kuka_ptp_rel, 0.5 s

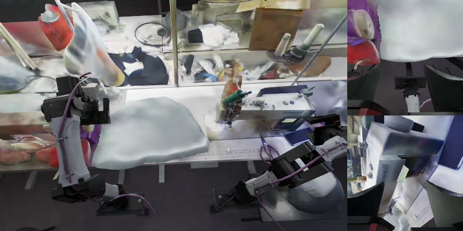R joints -70 99 79 -29 -46 25, 264 -618 199, 83 -19 -52, -55 -33 -76, 86. L joints 11 86 111 -87 6 10, 275 325 313, 49 -1 -87, -1 -100 1, 87. Camera -108 10 932, 54 0 -84, -4 -100 -3

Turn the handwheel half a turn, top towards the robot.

R: PTP_REL {A1 0.87, A2 16.25, A3 21.50, A4 -9.95, A5 -1.44, A6 6.23}
R: GRIP(87.0)
